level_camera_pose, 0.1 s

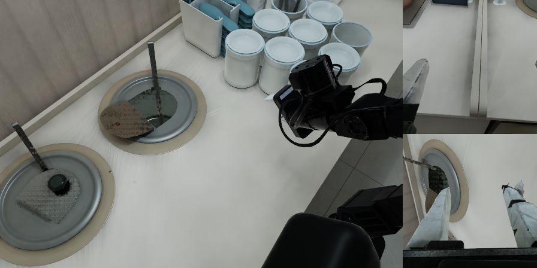R 165 558 432, -32 72 62, 57 67 -48, 51. L -170 549 -257, -80 20 56, 58 0 82, 101. Camera 716, 0 83 55, 100 0 0
R541639358468572562557567452051 L458637186420520556558500582101

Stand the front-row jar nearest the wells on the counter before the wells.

R560634362484571568530569434046
